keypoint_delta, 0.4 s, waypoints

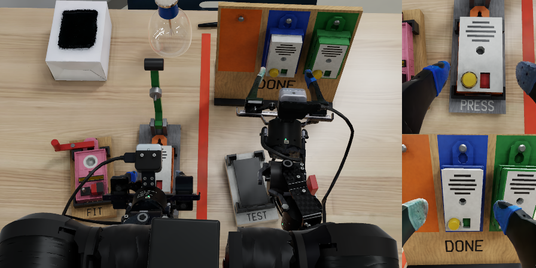R 150 823 505, 6 -8 99, 100 1 -6, 71. L -84 938 352, 1 70 71, 100 -1 0, 72. Camera 1012, 0 91 42, 100 0 0

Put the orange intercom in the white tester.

R500500500495500500504500500 L499535510505502497496502498
